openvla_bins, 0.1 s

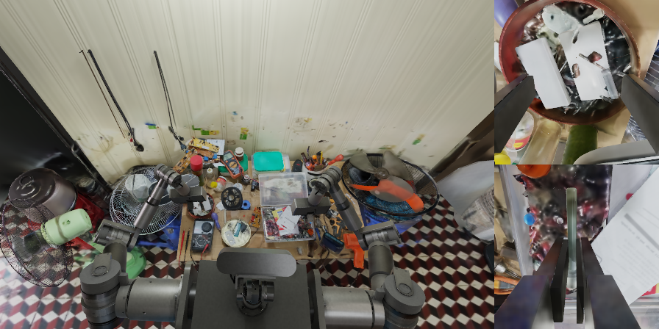R 267 243 1241, -4 55 83, -100 5 -8, 4. L -260 192 1335, 9 44 90, -99 9 6, 56. Camera 1330, 3 -55 -83

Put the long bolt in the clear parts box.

129 128 128 128 128 128 1 128 128 128 128 128 128 177
